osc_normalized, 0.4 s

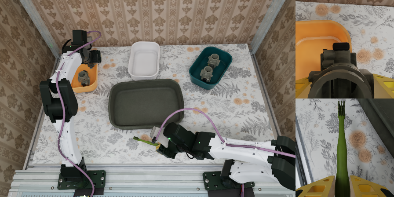R 125 -26 84, 23 60 -76, 93 -36 -1, 16. L 574 316 124, 58 4 -81, 8 -100 1, 59. Camera -154 -19 956, 50 4 -86, 1 -100 -5

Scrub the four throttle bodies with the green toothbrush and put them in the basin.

[-0.004, -0.363, 0.059, -0.224, 0.074, 0.079, 1.00, -0.221, -0.591, 0.068, -0.039, -0.205, -0.112, 0.62]
